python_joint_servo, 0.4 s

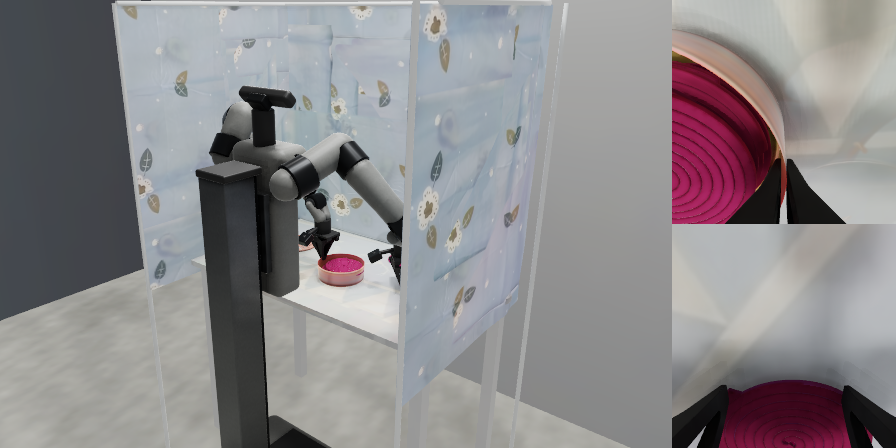R joints -19 49 -41 -108 -50 -7 -77, 406 -171 20, 0 -1 -100, 72 69 -1, 71. L joints -55 46 -82 -104 -52 -28 -56, 329 97 57, 1 -1 -100, 1 100 -1, 3. Camera -1073 -1116 852, 72 60 -34, 64 -77 0
right.servo_j([-0.331, 0.852, -0.714, -1.886, -0.873, -0.118, -1.351])
right.gripper.move(0.071)
left.servo_j([-0.955, 0.808, -1.438, -1.812, -0.907, -0.496, -0.977])
left.gripper.move(0.003)

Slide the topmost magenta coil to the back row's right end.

right.servo_j([-0.322, 0.842, -0.717, -1.883, -0.876, -0.117, -1.341])
right.gripper.move(0.072)
left.servo_j([-0.954, 0.806, -1.439, -1.815, -0.907, -0.494, -0.977])
left.gripper.move(0.000)
